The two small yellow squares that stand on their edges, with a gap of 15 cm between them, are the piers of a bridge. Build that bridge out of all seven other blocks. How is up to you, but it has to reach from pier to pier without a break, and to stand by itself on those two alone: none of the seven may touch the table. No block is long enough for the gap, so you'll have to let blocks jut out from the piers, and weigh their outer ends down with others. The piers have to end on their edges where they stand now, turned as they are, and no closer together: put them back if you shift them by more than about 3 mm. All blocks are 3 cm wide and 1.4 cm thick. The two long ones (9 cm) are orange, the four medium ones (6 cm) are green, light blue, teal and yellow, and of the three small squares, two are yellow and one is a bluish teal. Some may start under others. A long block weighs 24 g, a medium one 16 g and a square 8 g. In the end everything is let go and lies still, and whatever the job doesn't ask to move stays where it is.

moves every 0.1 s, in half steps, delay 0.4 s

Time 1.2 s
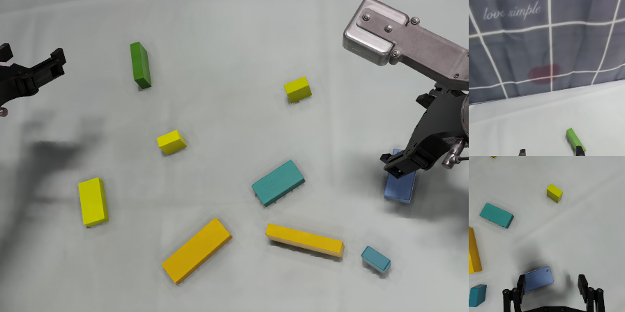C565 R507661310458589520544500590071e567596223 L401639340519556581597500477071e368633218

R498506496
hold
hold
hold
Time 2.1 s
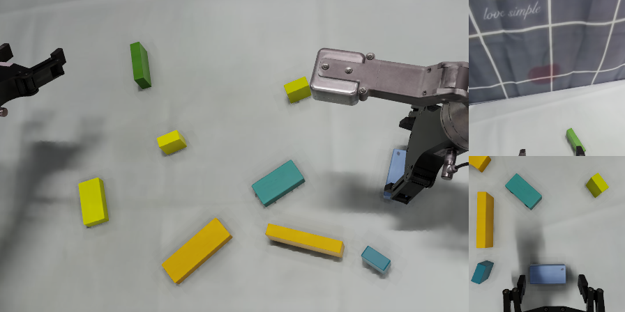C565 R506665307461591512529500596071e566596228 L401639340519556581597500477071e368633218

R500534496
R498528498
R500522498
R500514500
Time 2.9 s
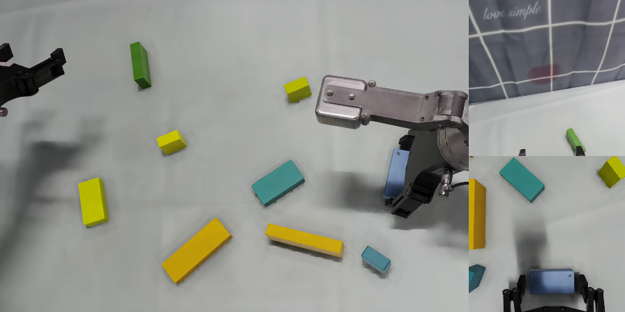C565 R505676305461591511529500596071e565599227 L401639340519556581597500477071e368633218

R498500500500500500489
R500500500500500500489
R500500500500500500489
R500492500
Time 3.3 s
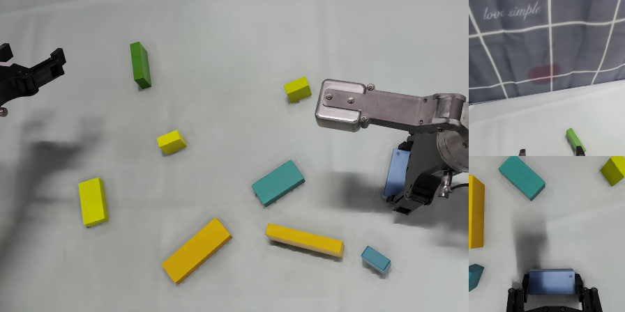C565 R505676305461592511528500596059e565599228 L401639340519556581597500477071e368633218

R498482500
R480464520500512500490
R463450543502522500490
R445454559504538502490
R441464563502554502490
R440474557500560502490
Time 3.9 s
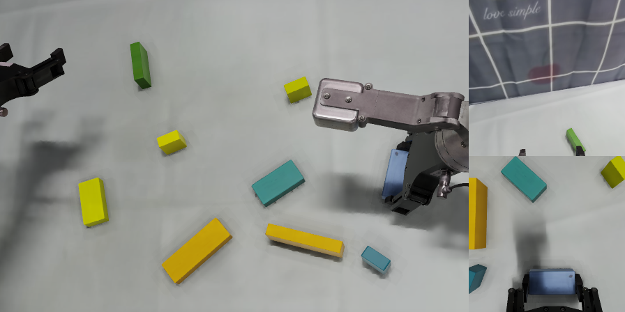C565 R505674306463592512532501595059e563600229 L401639340519556581597500477071e368633218

R447480548500562502490
R459486527500536504490
R472488539500548496490e504454564
R468486554497568494490e459498565
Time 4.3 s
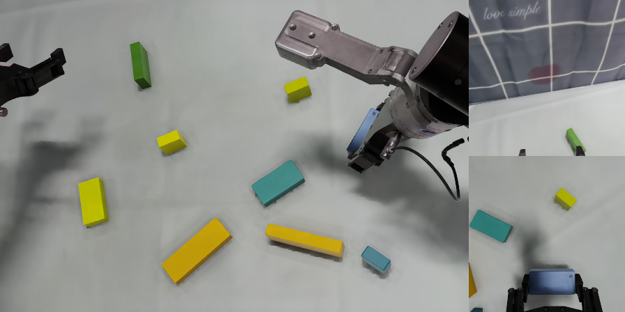C565 R495666318471592526563499577059e558605234 L401639340519556581597500477071e368633218

R455486562495574495490e421532568
R443486563493576495490e400544574
R449490548491562495490e411530569
R458492533491548493490e431512563
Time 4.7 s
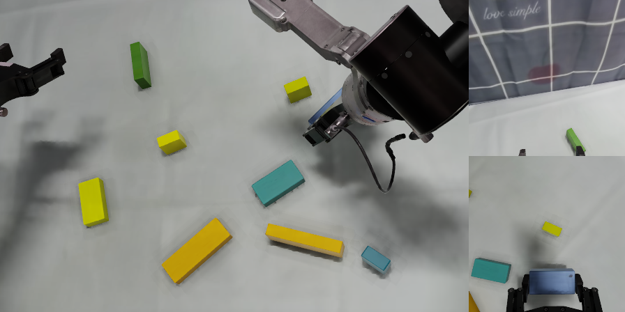C565 R487663326473590535580500560059e552607242 L401639340519556581597500477071e368633218

R472496517491530493490e455502546
R485496508496510496490e479498523
R498498504
hold
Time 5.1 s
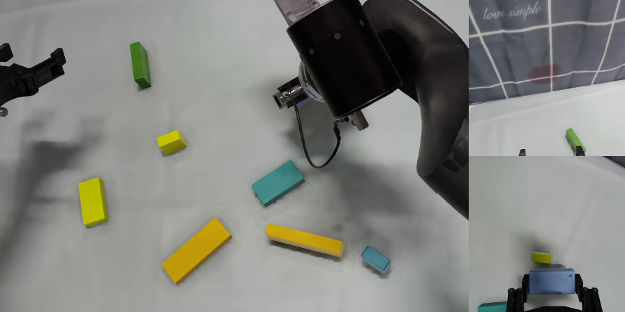C565 R480662333486591539594500534059e545609249 L401639340519556581597500477071e368633218

hold
hold
R499506508
R497514512
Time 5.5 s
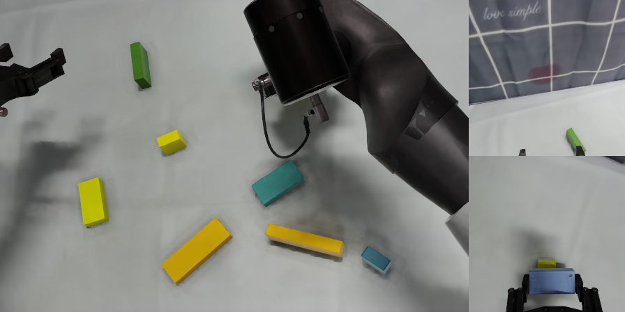C565 R478662334487592538595500532059e541610253 L401639340519556581597500477071e368633218

R495522513
R495526509e508474519
R496524504e514468520
R507520505
R502514504
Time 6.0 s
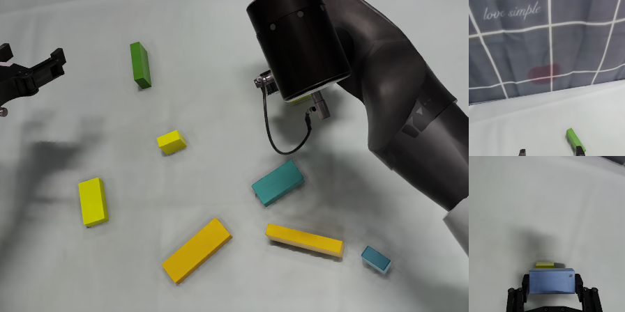C565 R479664336488591538595500532059e541609253 L401639340519556581597500477071e368633218

R500510500
R498504500e507484509
Re507484509
hold
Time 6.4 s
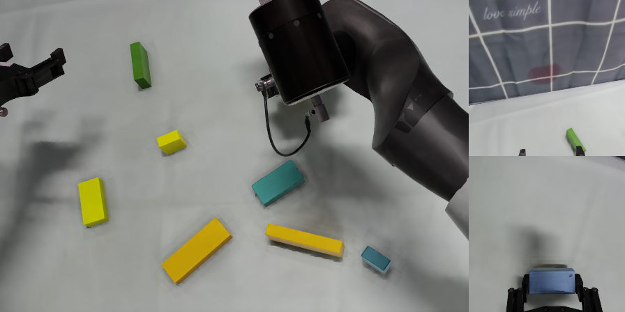C565 R478668337488592538595500532059e542606256 L401639340519556581597500477071e368633218

hold
hold
hold
R500500500500500500514
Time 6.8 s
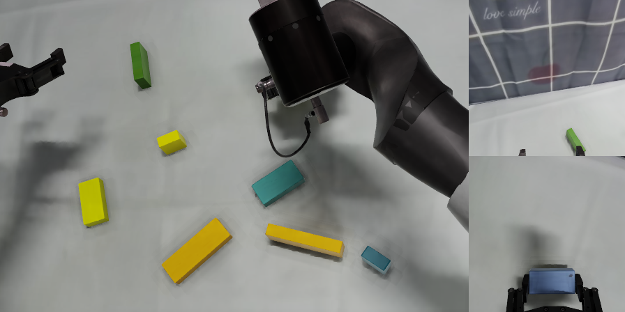C565 R478669337487592538595500532059e543604256 L401639340519556581597500477071e368633218

R500500500500500500512
R500490500500500500509 L501506492496498500500
R500482498e509478509 L502510484492498501500
R496468486500486498500e523464509 L510522463476492505500e490496519
R495456476500472498500 L512532446461486507500e446480551
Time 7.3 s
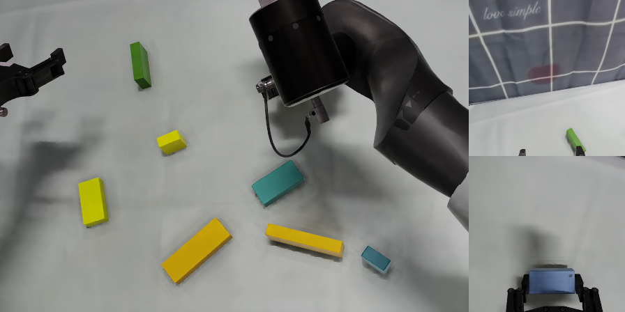C565 R478668337487592538595500532069e544603257 L401640340518557580597500478071e368633218

R490468467498454498495 L513534436449484512490
R490486463498440496495 L509542426437482513490e293332673
R494498462495434495491e530422519 L511558404431474512484e260236722
R496500464497434494493e524402529 L481588369416462520489e286188735
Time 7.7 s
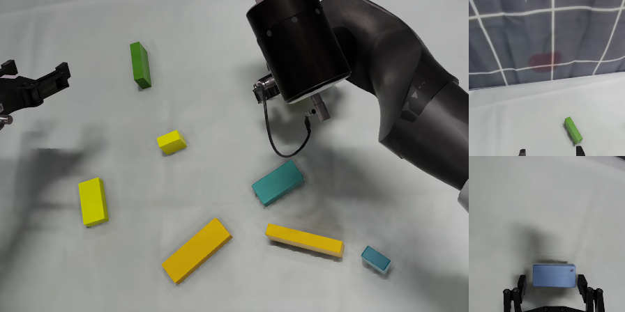C565 R477663334484592536591501540069e546599258 L403643335515566573598497483071e365631222

R501500472499432492491e512400531 L427634327416440526492e342196696
R503502471499432492494 L373662308425418533500e401226655
R503502475499434492493 L349662308439412533500e443276617
R499504474499434492500 L347650315451414532500e479318597
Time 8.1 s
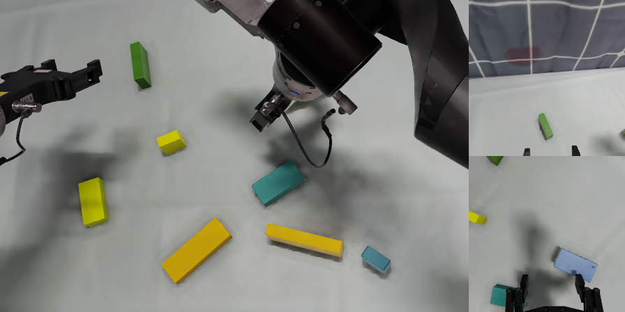C565 R473662326471593524565501576060e551588260 L423639331525573564596487477054e350618241

R497506474499434492500 L358620352465428530500e492364571
R495506472501434492500 L380584391477446525500e502404548
R495508472501434494500 L419542441490470517500e504438530
R492510469501436494500 L470508485499494508500
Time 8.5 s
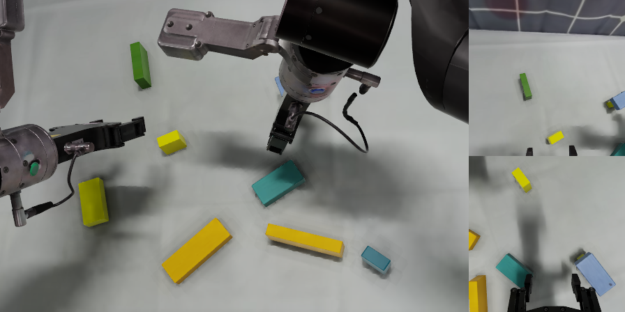C565 R473663319467594507521500598052e550573266 L424655312511587548599488499051e339593261

R492512469501444494500 L498496502
R490510467502448496500e479504513
R493508477502468496500e489508507 Le508478513
R492506485500484498500 Le510474517
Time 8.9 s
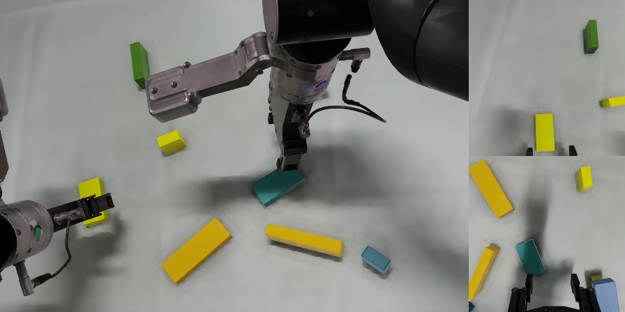C565 R471665312472596491469500595051e544567271 L408665299491591540597500523051e339580269

R493502493500492500500 L500498504
R496500496
hold
hold
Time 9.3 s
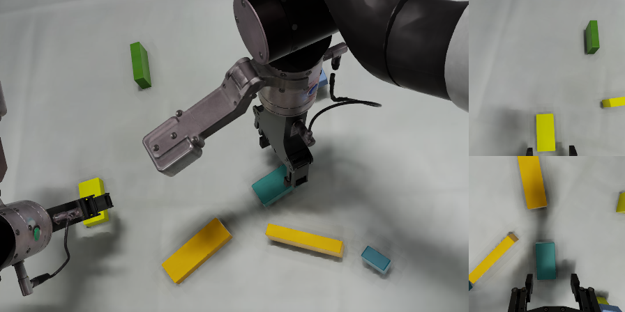C565 R470666309477596487450500587051e542567272 L408665298491591540597500523051e340578270

hold
hold
hold
hold
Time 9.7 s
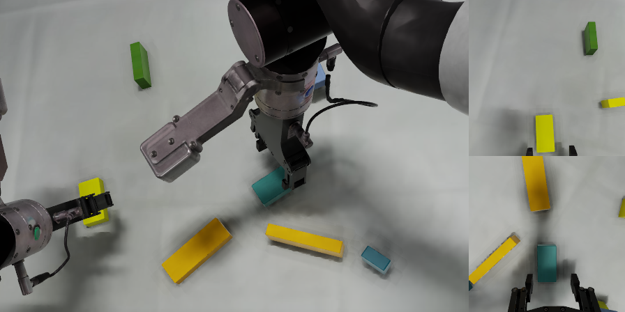C565 R470666308477596487449500586051e541567273 L409665298491591540597500523051e340577271

hold
L495506509
L490514517
L482524522
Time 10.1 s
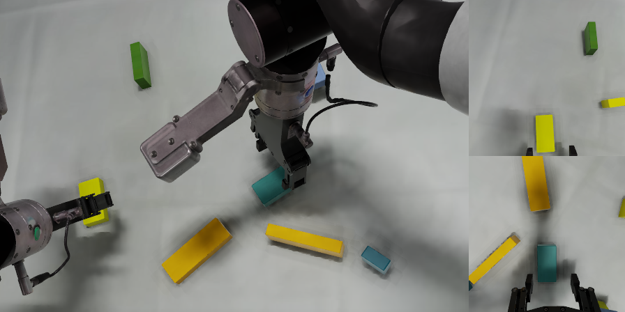C565 R470666308477596487449500586051e541567273 L409665298491591540597500523051e340577271

L480532522
L482536516e505500505
L487538510e509500509
L493530505
L496526502
